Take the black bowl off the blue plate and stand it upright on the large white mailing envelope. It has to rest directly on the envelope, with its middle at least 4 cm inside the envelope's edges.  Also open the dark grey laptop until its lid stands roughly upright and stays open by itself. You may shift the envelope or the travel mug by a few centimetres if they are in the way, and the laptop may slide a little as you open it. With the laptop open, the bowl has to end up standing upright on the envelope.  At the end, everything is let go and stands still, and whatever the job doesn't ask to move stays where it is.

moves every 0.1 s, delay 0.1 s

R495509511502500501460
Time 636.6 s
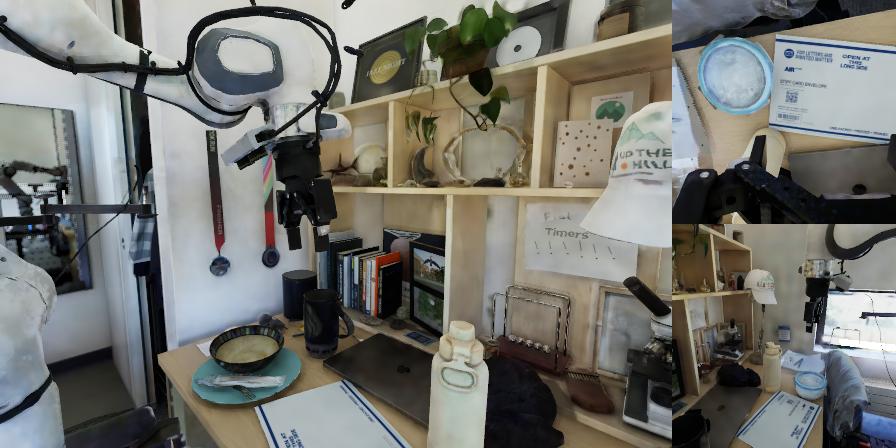C506 R490530377511599491446514583088e376463328

R489517523503499503460
R490516523503499503460
R489520529505500503469
R489523532506500504478
R487526535507500504487
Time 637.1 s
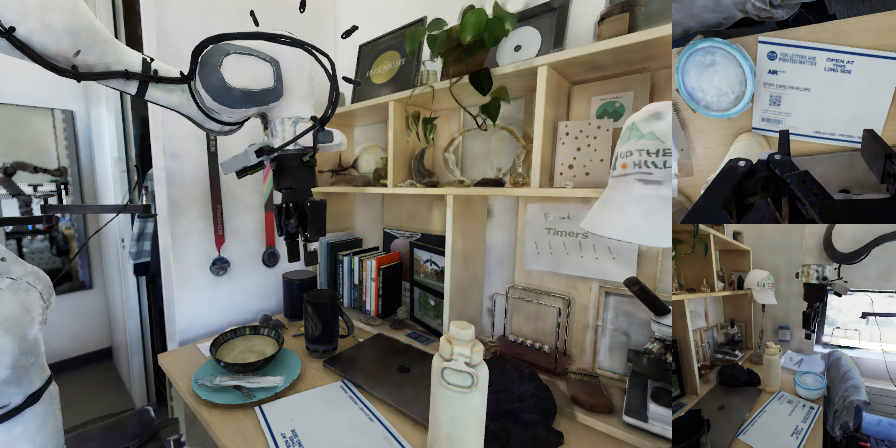C506 R486535383507600494444509582052e377462328

R486529537508500505500
R485531539508500506500
R485531539509500506500
R490523529506501505500
R490524529507501505500
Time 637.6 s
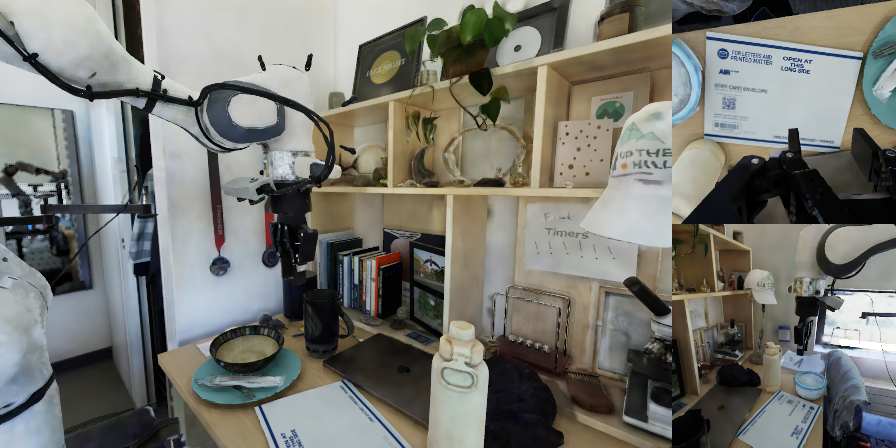C506 R481546395500600503442497581043e380462329

R490525531508500505500
R487529535510500506500
R490523527507499505500
R491525526508499506500
R491526528509498506500
